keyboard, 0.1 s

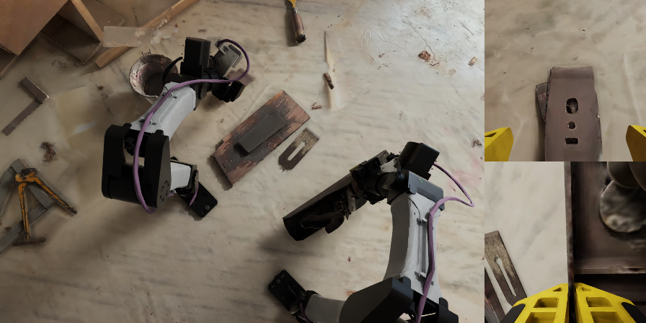R 311 738 133, -12 93 34, 49 35 -80, 4. L -43 729 425, 44 73 52, 76 1 -65, 81. Camera 820, 0 97 23, 100 0 0

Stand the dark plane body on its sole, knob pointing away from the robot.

R> a2 f4 w3 k3 q2 l2 x4 L> x1
